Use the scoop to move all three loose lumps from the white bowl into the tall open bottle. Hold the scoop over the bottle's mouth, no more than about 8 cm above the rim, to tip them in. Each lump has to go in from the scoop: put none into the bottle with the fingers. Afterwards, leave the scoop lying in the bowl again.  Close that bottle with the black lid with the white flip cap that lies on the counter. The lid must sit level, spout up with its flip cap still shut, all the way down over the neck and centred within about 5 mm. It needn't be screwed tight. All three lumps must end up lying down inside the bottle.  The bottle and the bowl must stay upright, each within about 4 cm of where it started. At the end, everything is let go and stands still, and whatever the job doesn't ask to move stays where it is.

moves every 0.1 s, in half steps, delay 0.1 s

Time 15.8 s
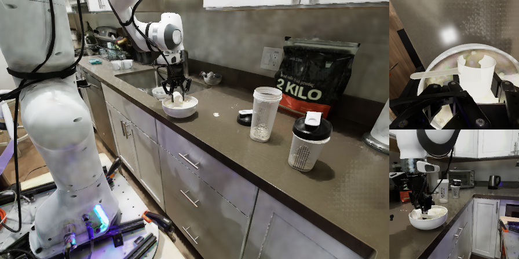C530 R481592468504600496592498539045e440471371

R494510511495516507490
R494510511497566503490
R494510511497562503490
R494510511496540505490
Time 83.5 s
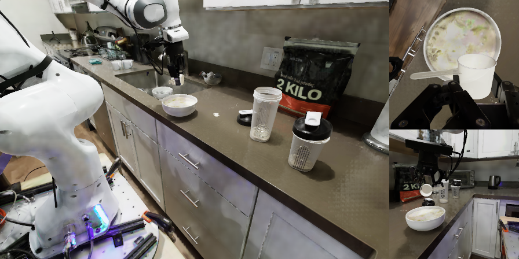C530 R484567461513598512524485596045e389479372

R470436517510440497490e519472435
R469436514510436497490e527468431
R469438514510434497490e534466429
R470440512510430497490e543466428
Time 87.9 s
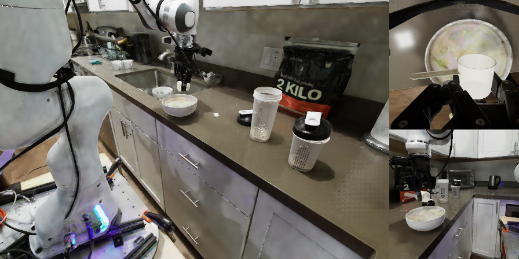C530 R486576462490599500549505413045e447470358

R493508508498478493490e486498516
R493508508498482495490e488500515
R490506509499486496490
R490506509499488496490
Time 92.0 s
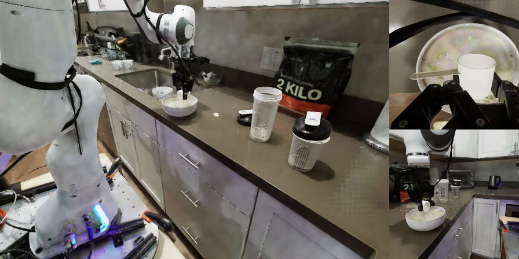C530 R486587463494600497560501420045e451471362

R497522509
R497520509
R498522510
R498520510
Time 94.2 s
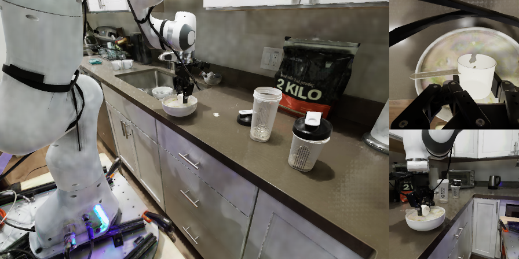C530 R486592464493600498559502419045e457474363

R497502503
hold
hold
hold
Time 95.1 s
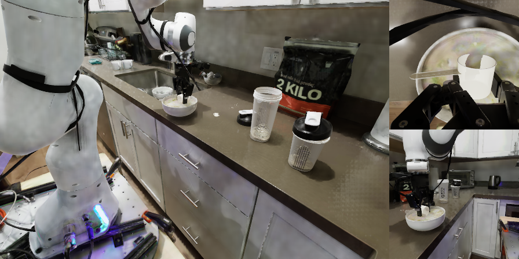C530 R486592465493600498558502419045e458474363

R512508507
R516506510
R519506511
R521506512
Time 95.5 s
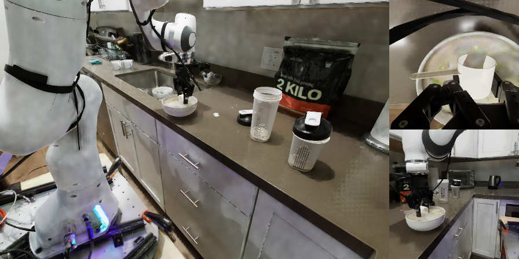C530 R487593466494600498558502419045e459475363

R518506509
R518508509
R519508507
R517508506
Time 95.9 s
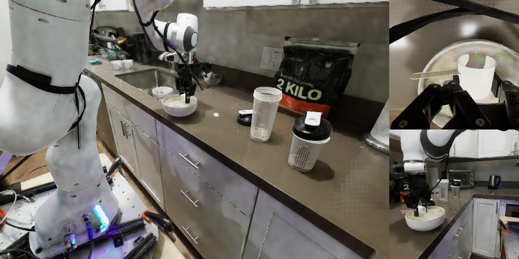C530 R490593468494600499558503419045e461476364

R513508500497514503490
R510508497494530504490
R506508494494530504490
R504508495494526504490
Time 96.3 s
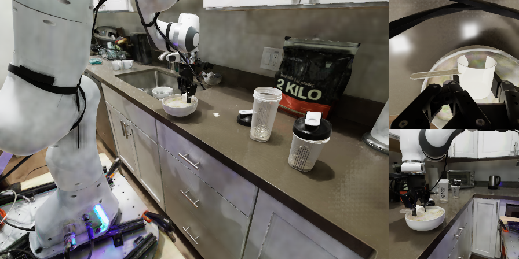C530 R491593469495600500550503413045e463477364

R503508492497476503490
R503508492501430504490
R501508492501432504490
R502508490498454506490
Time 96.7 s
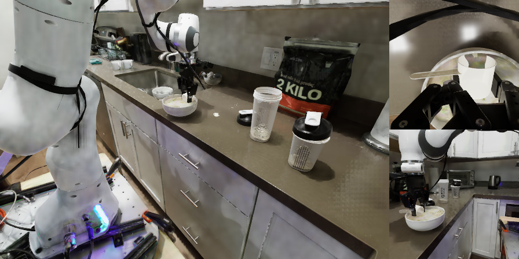C530 R491593470496600500564502423045e463477365

R503508486495516507490
R503508486491566507490e505504504
R503508486491562507490e503502503
R500508487494540506490
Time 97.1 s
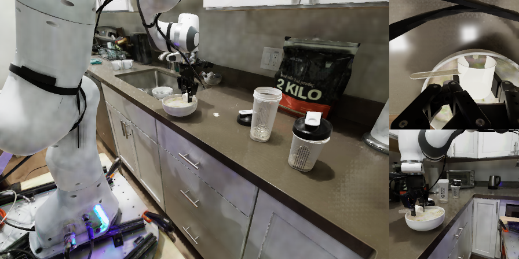C530 R492593470496600500555502416045e464478365

R498508489497478508490
R498508489500430506490
R498508489500432506490
R498508487497454508490
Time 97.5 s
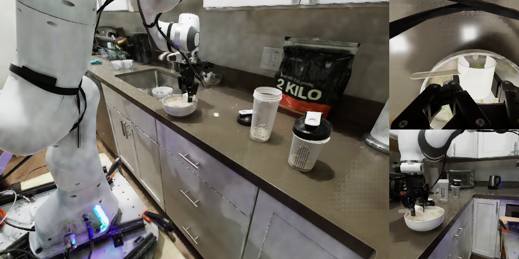C530 R492593470496600500560502420045e464478365

R501508485495516509490e519510494
R502508484491566507490e503502503
R502508484492562505490
R501508485494540506490
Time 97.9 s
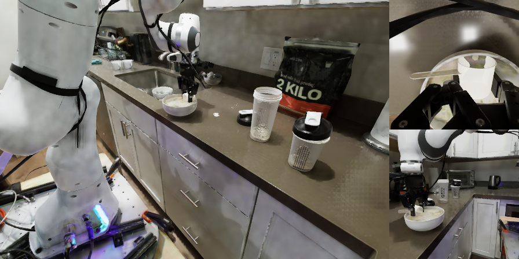C530 R492593470496600500555503416045e465478364

R498508487496482505490
R498508487498438506490
R498508487498440506490
R501508485497460508490
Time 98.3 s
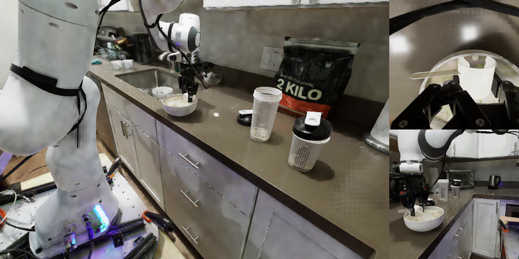C530 R492593471496600500559502419045e466478364

R502508484495494507490
R504508484495518507490
R504508484495518507490
R502508484495514507490
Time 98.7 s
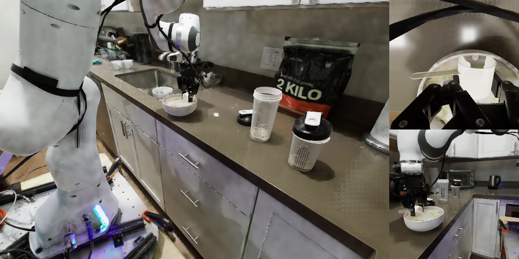C530 R492593471496600500562503422045e466479364

R502508484495508507490
R502508484495504507490
R502508484495502507490
R502508484495502507490
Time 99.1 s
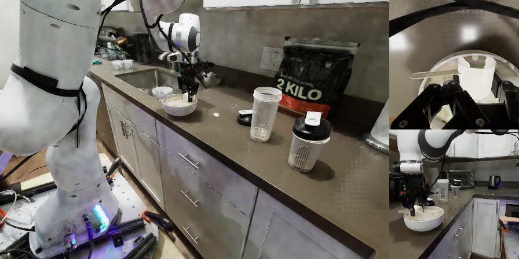C530 R492593471496600500559503420045e466479364

R502508484495502507490
R502508484495502507490
R502508484495502507490
R502508484495502507490
R501508485495502507490
R501508485496502505490
R501508485496502505490
R499508485496500505490
R500504489497500501490
R498500493500500500490
R496498492501500496490
R496494494505500491490
R493492491509500488490
R491492488511502483490
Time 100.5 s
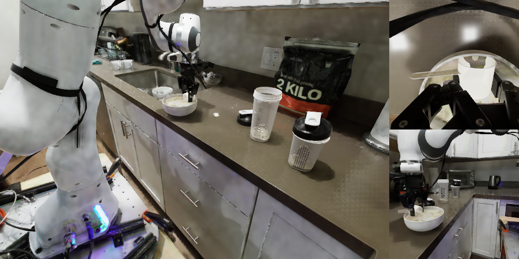C530 R492593471496600502559504419045e465478363

R489488483516502474490
R489486477519502466490
R491480473518502462490
R498492463511502464490
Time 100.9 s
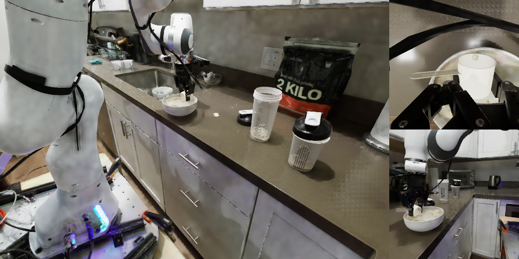C530 R489590473503599513559509420045e459474361

R506504455509502458490
R506516455511504457490
R500516460518504457490
R493498466518502468490
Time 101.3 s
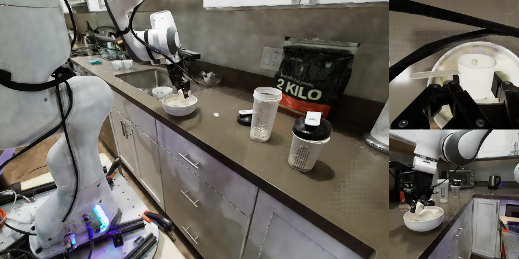C530 R488587471524595522560504420045e445469358

R488482470514500479490
R490482475508500490490
R493490478
R496504475
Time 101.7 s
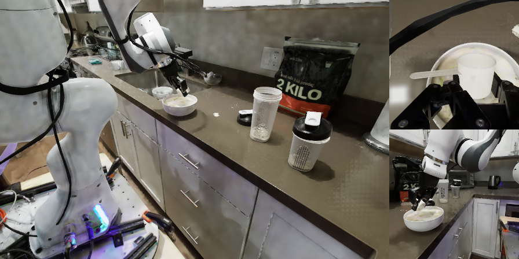C530 R487583470535588531560504420045e445468352

R497516473494500500490
R498520471492500499490
R498522471492500499490
R499522472492500499490
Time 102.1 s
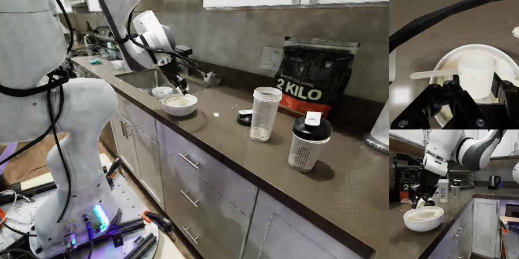C530 R487582470535588532560506420045e446469350

R499522472492500499490
R499522472492500499490
R499522474492500499490
R499520474492500499490
R500518477492500499490
R501514481492500497490
R501512481494500498490
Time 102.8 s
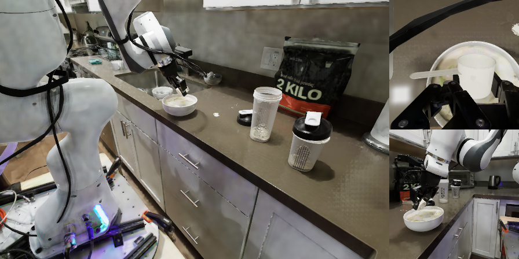C530 R487583469535588532560505420045e446469350

R502512482494500498490
R502512482494502500490
R500512483494502500490
R500512483494502500490
R500512483494502500490
R500514483494502500490
R500514483494502500490
R499512485
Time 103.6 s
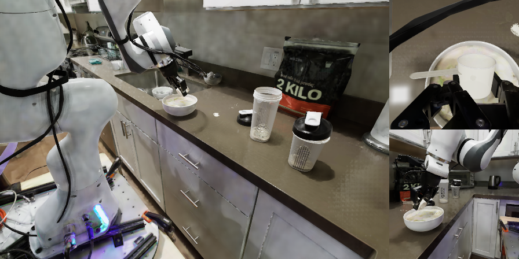C530 R487583468535588531560504420045e446469350

R500510487
R500508487
R500508487
R500508487
R500508489
R500508489
R499508491
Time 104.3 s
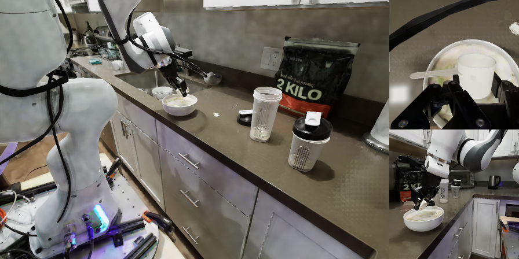C530 R487584468535589530560504420045e446469349

R499506491
R499506491
R498506493
R500506494
R500506494
R500506494
R500506494
R500506494
R500504494
R499504496
hold
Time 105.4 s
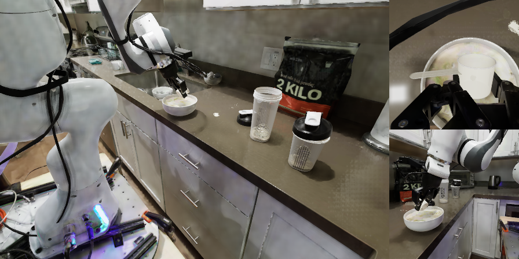C530 R487584467535589529559503420045e446469349

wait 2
R521486484501514503490
R544470471502530505490
R541468475502528505490
R550458474504532508490
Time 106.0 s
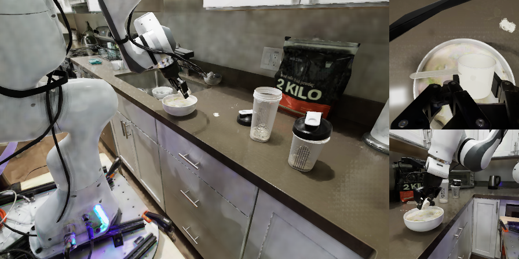C530 R490584464537589526553503415045e447469347

R556452469505538508490
R544460478504532506490
R549458475504534506490
R555456471505540508490
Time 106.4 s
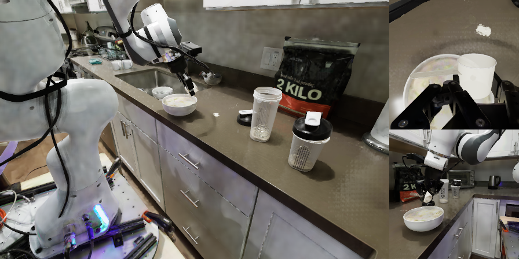C530 R498578458538590521537506407045e449470341

R545464480504532506490
R553460477504536506490
R557458472504540508490
R545466480502532505490
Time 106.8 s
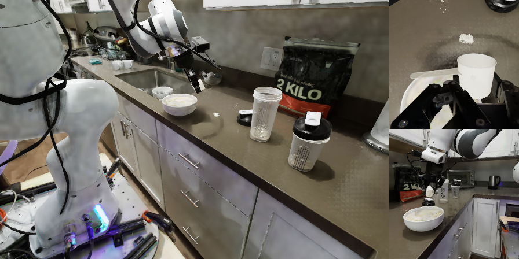C530 R506574453537591515520509402045e450470337

R552460479504534506490
R556458474504540506490
R547466481502532505490
R553462477504536506490
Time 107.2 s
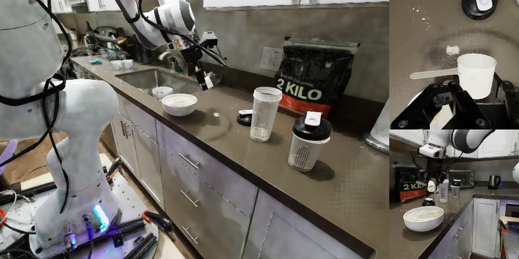C530 R514569448537593510501510401045e450471335

R559460472504540508490
R550468480502532505490
R559464479502536505490
R565462475504540506490
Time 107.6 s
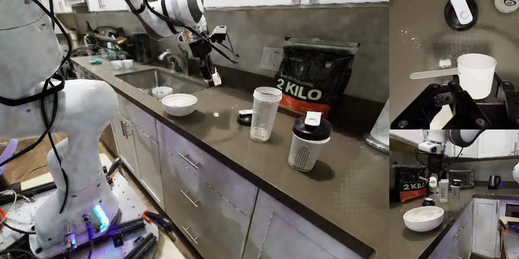C530 R521564443534594505483511402045e450471334

R556470482502534505490
R563466478502536505490e487492536
R569466474501542504490
R560472481499534502490
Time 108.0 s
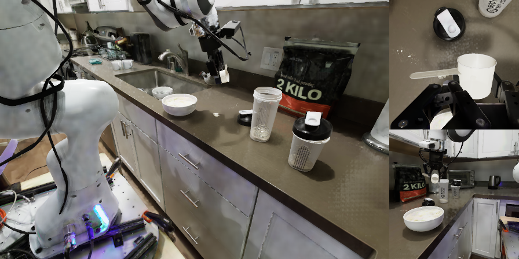C530 R527559437530595502465513407045e450471334

R569468480499538502490
R574466478499542502490
R563470485498534499490
R571466479498536499490
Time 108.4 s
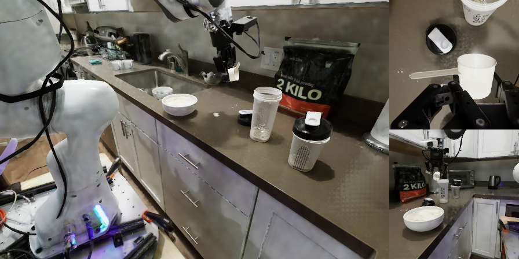C530 R535556432526597498448512415045e449470337

R575464476497542501490
R564468483497534501490
R567466484498534499490
R564466489496532499490
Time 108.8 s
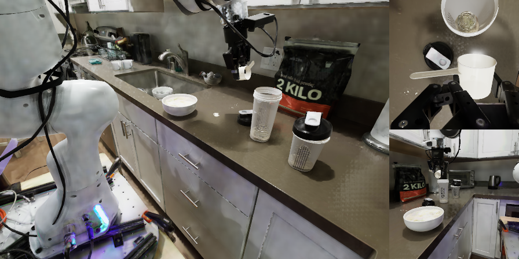C530 R543553426521598495433510427045e448469343

R564468489496532499490
R553468496493522495490
R550470497492516493490
R544474501493514491490
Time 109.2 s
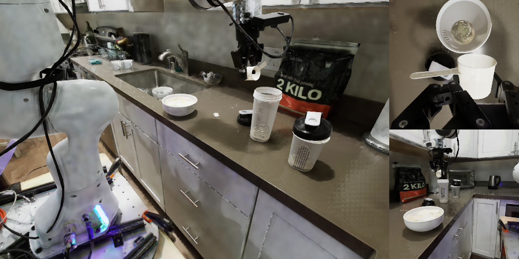C530 R549552422515599494421508439045e446469353

R542478501494512494490
R542478496492510493490
R543478494492508493490
R543478494493508491490
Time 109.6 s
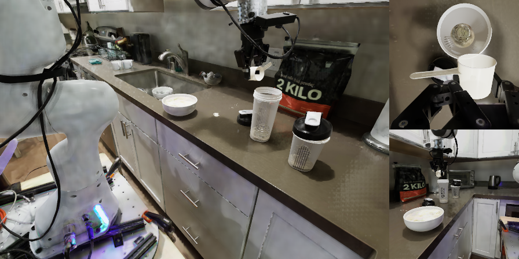C530 R552552421513599492416507445045e442469363

R539480497494506494490
R536480500496506494490
R530480505496502494490
R524480509494498494490
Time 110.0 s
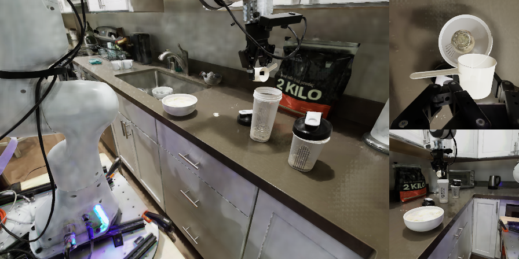C530 R556552419513599491413507451045e441471369

R519480513496496494490
R516480514496496492490
R516480514496496492490
R516480514498496493490
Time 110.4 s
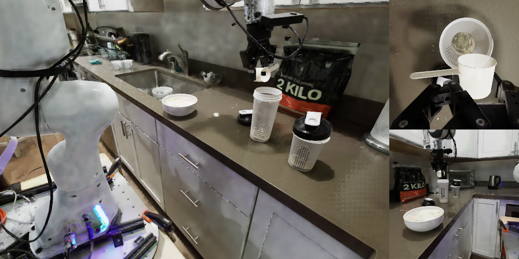C530 R556552418513599490413506451045e441471371

R516480514498496493490
R516480514498496493490
R516480514498496493490
R516480514498496493490
R515482512498496495490
R512488509498496495490
R508494503
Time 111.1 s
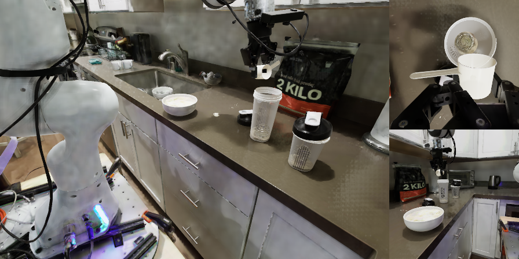C530 R558550420515598490414508450045e441471372

R504498499
R505498498
R505498498
R505498498
R505498498
R505498498
R505498498
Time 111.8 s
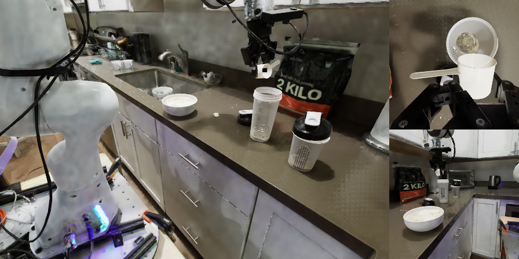C530 R558550420516598489414508450045e441472373

R503498499
hold
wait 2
R503500499512500509490
R503500497525500518490
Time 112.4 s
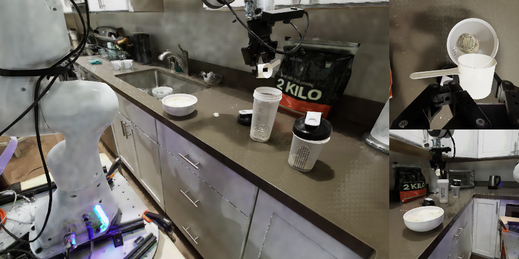C530 R558550420515598490414508450045e441472373

R504498495535500526490
R503496492540500531490
R499494496542500532490
R498494499542498532490
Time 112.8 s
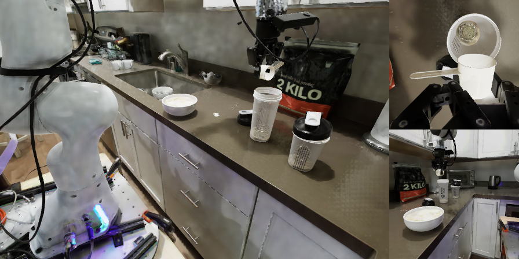C530 R559550419501599511413506452045e445472372

R497496503542498532490
R499498504542498530490
R500498500540498530490
R503500499541498528490
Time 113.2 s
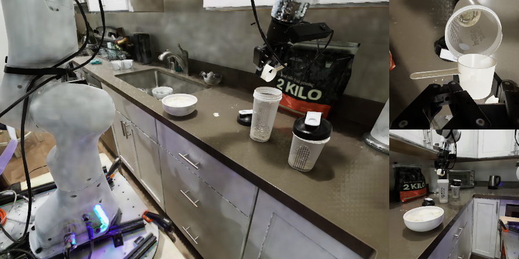C530 R559549418486593534412504453045e451474372

R503500499541498528490
R503500499541498528490
R503500497543498528490
R503500497543498528490
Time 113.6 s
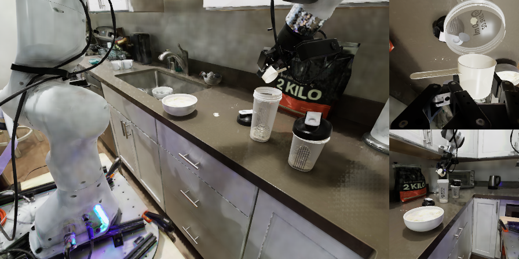C530 R560548418476582552412504453045e458477373

R503502497529498519490
R502504501515498512490
R497500508504498506490
R493496514
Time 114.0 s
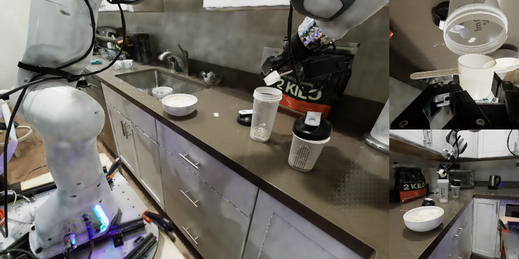C530 R561549416469570564411504454045e464480372

R491496512
R493498508
R492500504
R492500504
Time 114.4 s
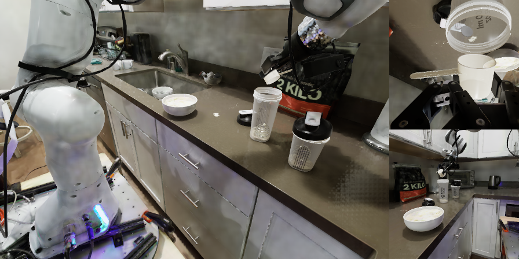C530 R561548417469570564412504453045e464480373

R492500504
R492500504
R492500504
R493500502
R496500501
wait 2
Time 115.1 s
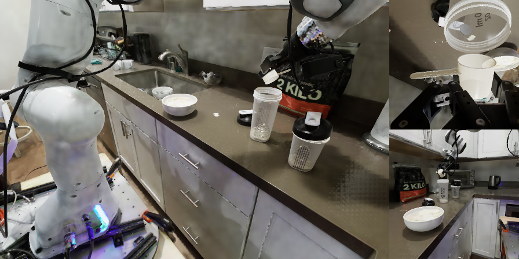C530 R560548417468570564412503452045e464480373

hold
R500488500495516509490
R500478500491532512490
R488470509489542513490
R472466518487548512490
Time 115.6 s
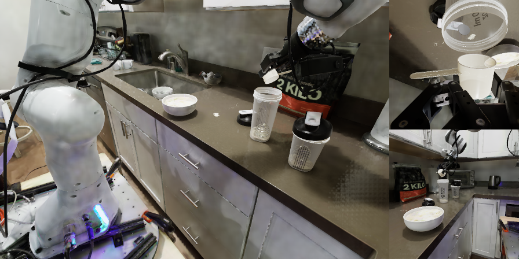C530 R561548417470570564409498460045e463480372

R448476526487550512490
R429490532489552513490
R418506532492552516490
R412516532496550518490
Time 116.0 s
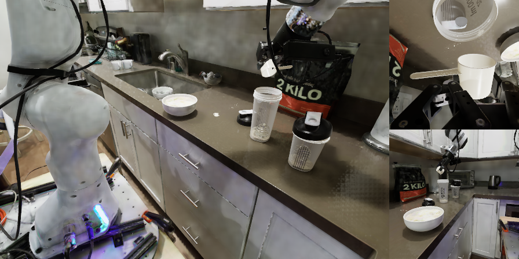C530 R559543421483576563402490485045e453473365

R409524529498550518490
R410526531498548516490
R409526533499548515490
R410524536497546514490
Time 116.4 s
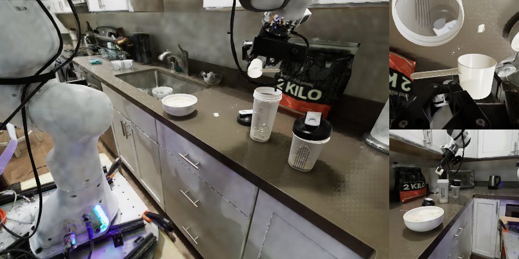C530 R551546426494579561403482513045e444468349

R414528532495546513490
R420530526493548512490
R426534522491548512490
R429536521489548513490
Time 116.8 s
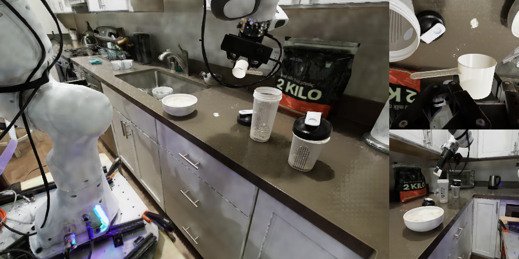C530 R541548432502581558411475538045e438467339

R431538520489548513490
R434538518490548511490
R436540517488548510490
R434540517488548510490
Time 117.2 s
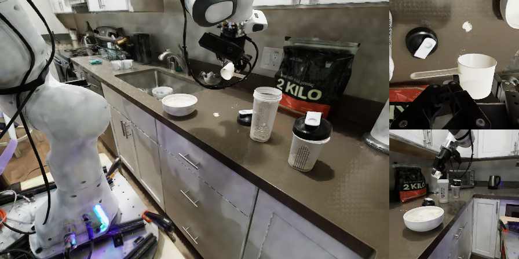C530 R532553438510586550428472564045e433467338

R436540517488548510490
R437538515488548510490
R439538516488548510490
R441538515488548510490
